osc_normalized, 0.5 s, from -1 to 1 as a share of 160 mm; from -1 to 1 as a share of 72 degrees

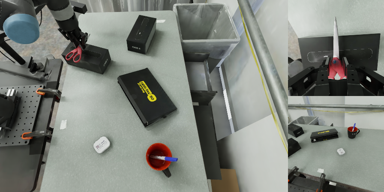R 339 274 121, 0 0 -100, 90 -44 0, 25. Camera 597 -280 659, 3 45 -89, 100 -7 -1

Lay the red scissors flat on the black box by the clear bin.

[0.739, 0.321, 0.094, 0.000, 0.003, 0.021, 0.76]
